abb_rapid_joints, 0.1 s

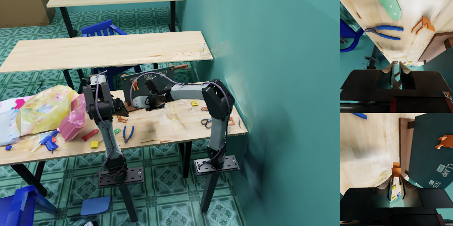R joints 44 95 67 -24 8 -61, 338 27 135, 54 34 -77, 79 11 60, 23. L joints 10 104 80 -73 19 -79, 306 192 117, -7 -35 -94, 100 -2 -7, 15. Camera -539 74 974, 69 -10 -72, -14 -99 0
T_ROB_R: MoveAbsJ [44.5,94.7,67.2,-23.9,7.8,-61.2], vmax, fine, tool0;
T_ROB_R: g_MoveTo 22.7;
T_ROB_L: MoveAbsJ [9.7,104.1,79.5,-73.2,19.1,-78.6], vmax, fine, tool0;
T_ROB_L: g_MoveTo 15.1;

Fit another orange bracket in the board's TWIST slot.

T_ROB_R: MoveAbsJ [34.2,97.3,76.9,-32.5,1.2,-34.0], vmax, fine, tool0;
T_ROB_R: g_MoveTo 9.7;
T_ROB_L: MoveAbsJ [6.5,106.8,86.1,-62.7,1.9,-67.2], vmax, fine, tool0;
T_ROB_L: g_MoveTo 20.6;
